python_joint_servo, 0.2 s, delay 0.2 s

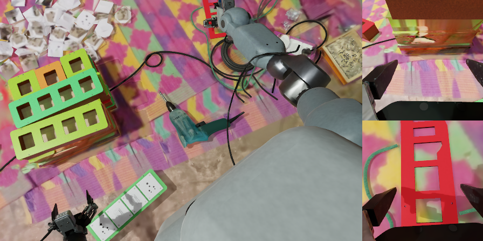R joints -38 64 12 38 51 -29 15, 569 -497 11, 44 -23 -87, -47 -88 0, 101. L joints 117 -62 -50 -114 -24 8 17, 301 343 225, 80 -19 -57, -24 -97 -1, 101. Camera 128 41 1216, 16 -12 -98, -61 -79 0
right.servo_j([-0.657, 1.120, 0.216, 0.655, 0.893, -0.500, 0.262])
right.gripper.move(0.101)
left.servo_j([2.050, -1.088, -0.869, -1.988, -0.422, 0.139, 0.299])
left.gripper.move(0.101)

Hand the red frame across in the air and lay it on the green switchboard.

right.servo_j([-0.636, 1.123, 0.171, 0.606, 0.921, -0.470, 0.246])
